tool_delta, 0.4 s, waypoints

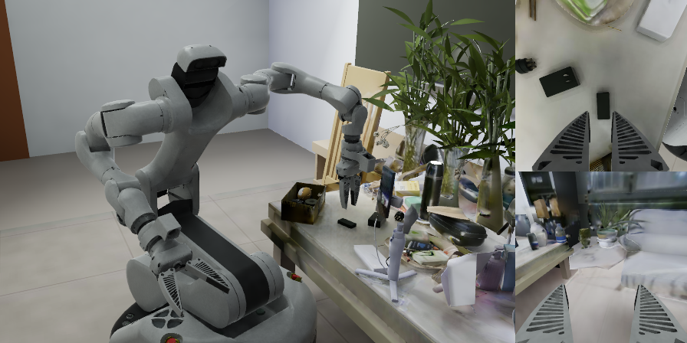R -121 672 997, 62 38 -69, -75 0 -67, 119. L 334 758 1739, 1 100 1, -78 1 -63, 39. Base. Camera 846, 0 34 94, 100 0 0

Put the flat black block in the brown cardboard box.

R500500500 L498499509500498496501 B500500500
